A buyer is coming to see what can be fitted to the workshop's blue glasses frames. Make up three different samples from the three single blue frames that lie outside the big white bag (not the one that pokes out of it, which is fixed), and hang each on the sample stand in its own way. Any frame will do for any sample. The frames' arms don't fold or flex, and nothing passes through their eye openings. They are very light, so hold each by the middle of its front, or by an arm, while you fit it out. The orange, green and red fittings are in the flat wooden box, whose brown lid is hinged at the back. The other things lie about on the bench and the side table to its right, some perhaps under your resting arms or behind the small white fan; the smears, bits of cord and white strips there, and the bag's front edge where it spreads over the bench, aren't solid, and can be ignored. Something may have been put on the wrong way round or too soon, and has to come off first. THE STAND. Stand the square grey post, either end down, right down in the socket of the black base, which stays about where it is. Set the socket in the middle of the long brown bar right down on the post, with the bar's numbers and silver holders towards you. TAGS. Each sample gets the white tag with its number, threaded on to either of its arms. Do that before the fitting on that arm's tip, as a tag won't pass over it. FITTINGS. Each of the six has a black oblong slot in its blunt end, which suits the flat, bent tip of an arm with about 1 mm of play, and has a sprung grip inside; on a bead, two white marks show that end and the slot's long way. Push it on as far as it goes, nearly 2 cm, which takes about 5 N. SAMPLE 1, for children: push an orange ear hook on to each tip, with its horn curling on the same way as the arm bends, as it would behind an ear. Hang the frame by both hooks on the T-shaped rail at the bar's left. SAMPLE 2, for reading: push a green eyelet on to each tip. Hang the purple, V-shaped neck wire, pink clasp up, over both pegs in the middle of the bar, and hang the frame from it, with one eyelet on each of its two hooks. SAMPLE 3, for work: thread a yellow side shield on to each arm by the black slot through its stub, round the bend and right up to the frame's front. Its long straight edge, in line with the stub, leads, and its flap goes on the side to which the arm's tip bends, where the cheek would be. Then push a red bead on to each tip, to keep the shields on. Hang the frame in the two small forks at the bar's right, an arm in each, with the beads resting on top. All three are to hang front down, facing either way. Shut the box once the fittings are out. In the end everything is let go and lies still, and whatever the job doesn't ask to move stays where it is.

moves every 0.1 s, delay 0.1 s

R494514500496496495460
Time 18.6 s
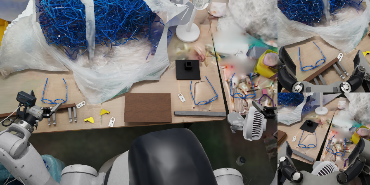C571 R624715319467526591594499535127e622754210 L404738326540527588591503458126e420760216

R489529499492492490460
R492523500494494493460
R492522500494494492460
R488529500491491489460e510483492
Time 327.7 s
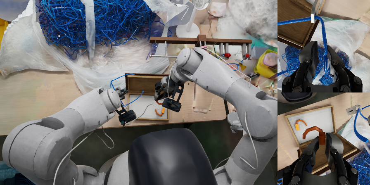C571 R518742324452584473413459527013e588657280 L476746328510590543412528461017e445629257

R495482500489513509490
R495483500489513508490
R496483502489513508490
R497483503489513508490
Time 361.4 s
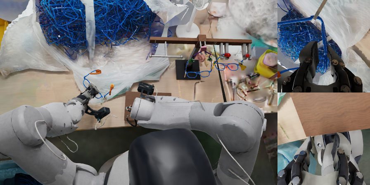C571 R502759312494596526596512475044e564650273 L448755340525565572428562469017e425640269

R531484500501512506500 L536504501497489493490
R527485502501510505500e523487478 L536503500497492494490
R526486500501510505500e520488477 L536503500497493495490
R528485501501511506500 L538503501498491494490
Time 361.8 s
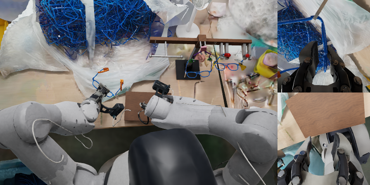C571 R514752312490595528589521460044e576644265 L461757341517565574441567455017e426643274

R529484501501511505500 L541503501498491494490
R527485501501511505500 L541504500498492494490
R526485501501511506500 L542503501498493494490e510517522
R527485501501511506500 L542503501498492494490e511518522
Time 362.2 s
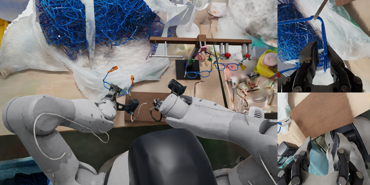C571 R524746313487594531580529447044e586642257 L475758341511566574454569444017e431647281

R518490501500508503500 L529502500498495496490
R518490500500508503500 L530502500499496496490
R523487500501509505500 L533502502499492496490
R527485501501511506500 L542502501498493495490
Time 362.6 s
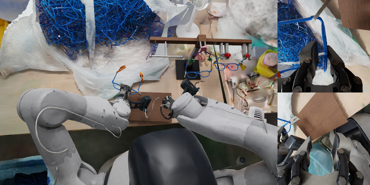C571 R532741313484593533571534438044e595642250 L486759342507568573465570438017e435653288

R518491500500507504500 L530501500499496496490
R518491500500507504500 L529501501499496496490e513514512
R523488500500509505500e513502475 L533503501498493496490e518518514
R526485501501511505500e513502470 L541502500498493495490
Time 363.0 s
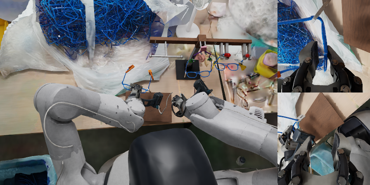C571 R541737313482592535560539430044e603643242 L498760343503569572475571434017e443658293

R518490500501508503500 L529501499499496496490
R518490500501508504500 L528501500499496497490
R522487499500509505500 L532503501499493497490
R526485501501511506500 L541502501499493495490
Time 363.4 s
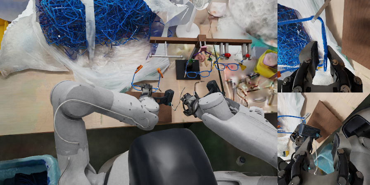C571 R549732313481590538549543424044e607644233 L510761343500570571484570430017e451663297

R517490501501507504500e501501479 L528501500499496496490e516515506
R520489500500508504500e498501476 L525500505499497497490e513515505
R527486500500511505500 L526501507498495497490
R526485501501511506500 L527500508499496497490
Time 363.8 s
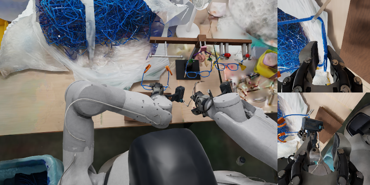C571 R556728313480589540538545419044e609646225 L520761344498571570492570429017e458668299

R515490501501507504500 L517500504
R512492501501505503500e491497485 L507500506
R513492500501505503500e488495485 L502500508
R515492501501506502500 L501499508
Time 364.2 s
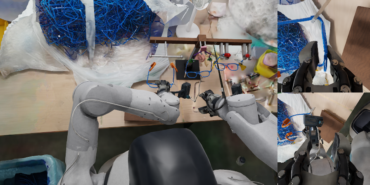C571 R563723313478587544525548416044e610647218 L527761347497572569496569428017e463671300

R511494501500505502500 L501500507
R509495501500504502500 L501500506
R508496500500503501500e488495492 L500500505
R506496500500503501500e484493492 L501499504
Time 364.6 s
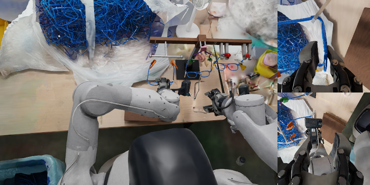C571 R567721314478587545519549415044e609647214 L527761350497572569496569428017e463672300

R508496501501503500500 L500499504
R507496501501503501500 L500500504
R506497500500503502500 L500500504
R503498500e486494496 L501500503
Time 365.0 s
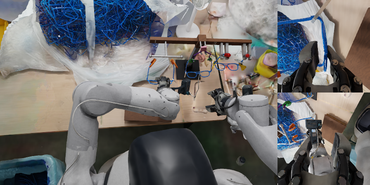C571 R570720314479586546515550414044e605646212 L527761351497572569496569428017e463672300

Re486494497
R503499500
R502499500
hold
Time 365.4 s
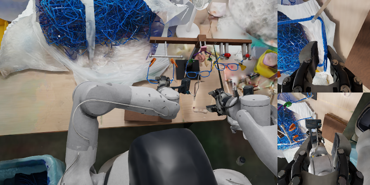C571 R570719314479586546514549414044e602644211 L527761352497572569496569428017e463672300

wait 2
L502499506
L503498512
L503497515
L503497515499500499490
L503497515
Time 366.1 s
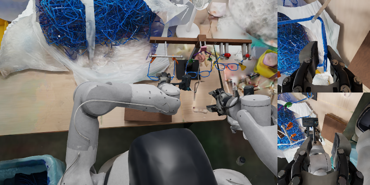C571 R570719314479586546514550414044e602644211 L528760357498572569496569428016e463673300

L502496515
L502492513
L502489509
L502486506
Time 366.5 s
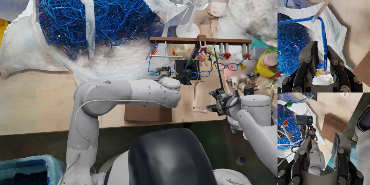C571 R570719314479586546513550414044e602644211 L529758362498573568496568427016e463674301

L502483506e495497500
L501481504e494496500
L501481501
L501486494
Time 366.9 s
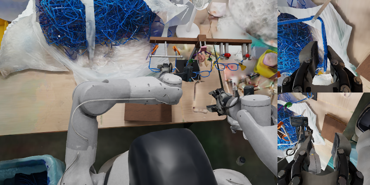C571 R570719314479586546513550414044e602644211 L530753363498573568496568427016e462673300

L501488489
L500494487
L500497487502500499490
L499503493504500499490
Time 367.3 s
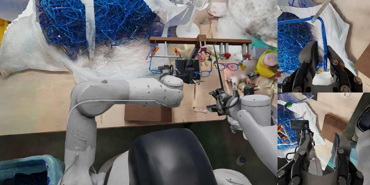C571 R570719314479586546513550414044e602644211 L530750359498573569497568427016e461670300

L499507498505500500490
L499509499505500500490
L500507497
L500505500502501501490
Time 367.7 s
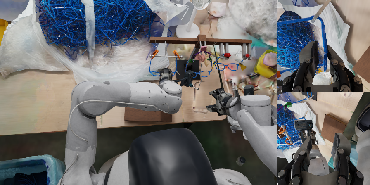C571 R570719314479586546513550414044e602644211 L529752358499568573497573432016e462671300

L500504503504500500490
L500506502505500500490
L500507502505500500490
L500507501504500500490
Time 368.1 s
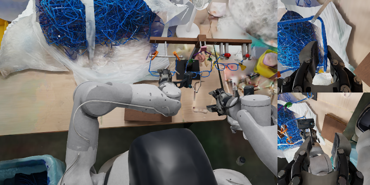C571 R570719314479586546513550414044e602644211 L529754359499563577497577437016e464672300

L499504500
hold
hold
hold
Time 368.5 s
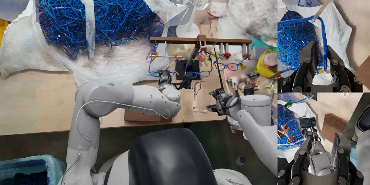C571 R570719314479586546513550414044e602644211 L529755360499561579497579439016e465673300

L501500500500500500526
L501500500500500500526
L500500500500500500521
hold
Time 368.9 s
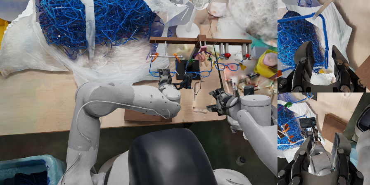C571 R570719314479586546513550414044e602644211 L529755360499561579497579439039e465673300

hold
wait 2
L500493490
L500485480
L502479476
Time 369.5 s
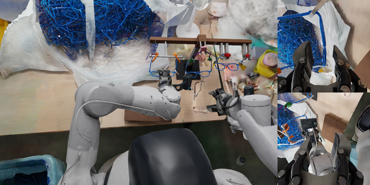C571 R570719314479586546513550414044e602644211 L529755358498562579497579438041e465672300

L501478477
L501478476
L501478477
L501478477e502476486
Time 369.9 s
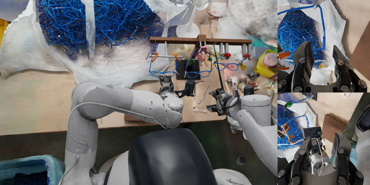C571 R570719314479586546513550414044e602644211 L529747347498562578497578438041e464665297

L501478476e503474484
L502484487
L502494496
hold
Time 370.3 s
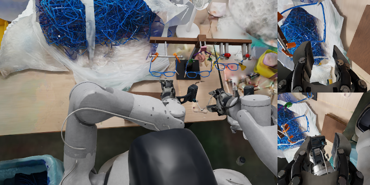C571 R570719314479586546513550414044e602644211 L530740340499562579497579438041e464658293

hold
hold
hold
hold
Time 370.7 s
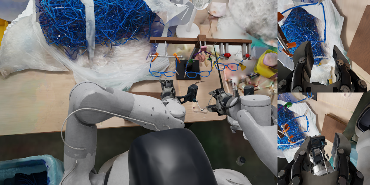C571 R570719314479586546513550414044e602644211 L530740340499562579497579438041e464658293

hold
hold
hold
hold
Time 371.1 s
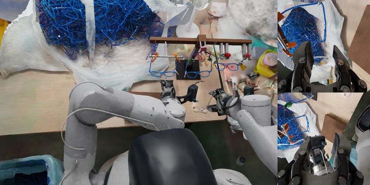C571 R570719314479586546513550414044e602644211 L530740340499562579497579438041e464658293

hold
hold
hold
hold
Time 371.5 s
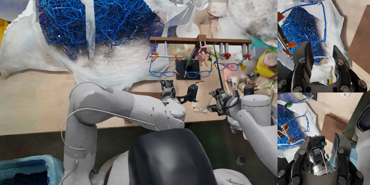C571 R570719314479586546513550414044e602644211 L530740340499562579497579438041e464658293

done
